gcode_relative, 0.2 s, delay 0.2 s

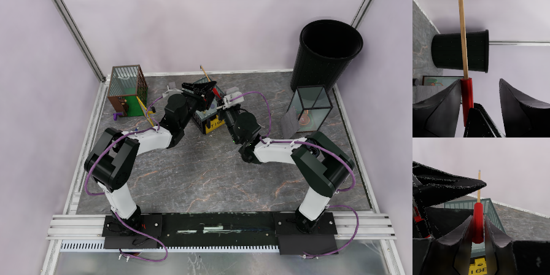R 401 -16 250, 92 36 18, 36 -93 5, 13. L 439 7 248, 89 -46 -2, 2 0 100, 46. Camera -176 1 949, 50 4 -86, 0 -100 -4

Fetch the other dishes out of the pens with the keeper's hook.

T1 G91 G1 X-16.8 Y-17.0 Z-5.5 A-4.9 B-0.4 C2.4 S0.0
T2 G91 G1 X-19.4 Y7.8 Z-5.8 A1.3 B0.5 C0.0 S46.1
